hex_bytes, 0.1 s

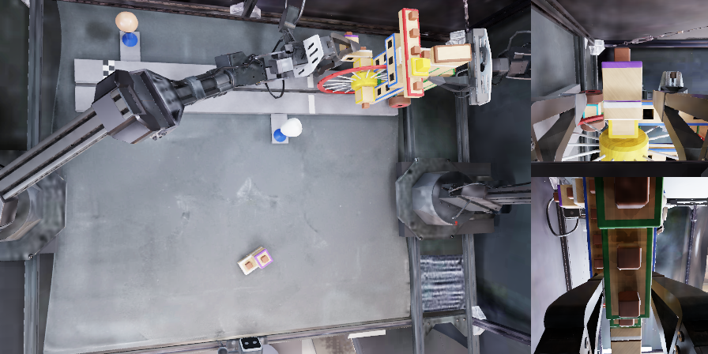R 542 666 279, -95 30 -5, 6 1 -100, 31. L 403 768 336, 95 1 31, 2 -100 -1, 63. Camera 870, 27 96 7, 96 -27 0

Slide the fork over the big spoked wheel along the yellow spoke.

800800800800800800FFF7F78028027FD80A7FBA32
